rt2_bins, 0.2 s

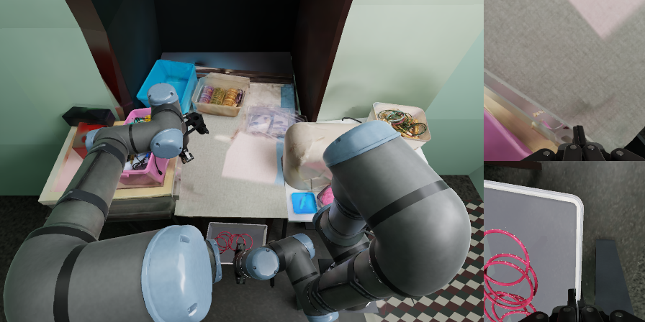R 71 63 -40, 18 26 -95, -98 1 -19, 3. L 382 250 161, 0 0 -100, -77 -63 0, 0. Camera -117 34 921, 55 1 -84, 1 -100 -1

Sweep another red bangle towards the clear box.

0 128 127 157 128 128 128 255 128 128 128 128 128 128 255
